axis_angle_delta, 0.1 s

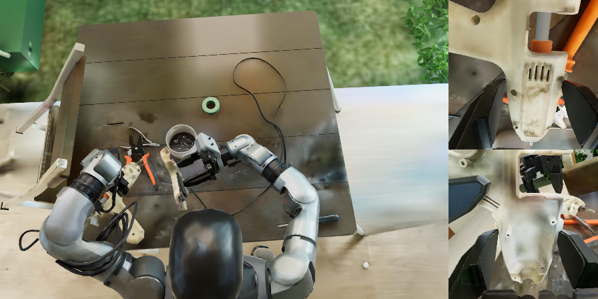R 251 93 127, -37 93 -3, 85 33 -41, 54. L 235 263 90, -5 9 -99, 65 76 3, 52. Camera 33 -22 976, 31 1 -95, -2 -100 -1

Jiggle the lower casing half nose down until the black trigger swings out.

right position: -0.3 0.1 2.9; rotation: -0.10 0.94 0.32 2.9; gripper: 1.3
left position: 0.0 0.0 0.0; gripper: 1.1
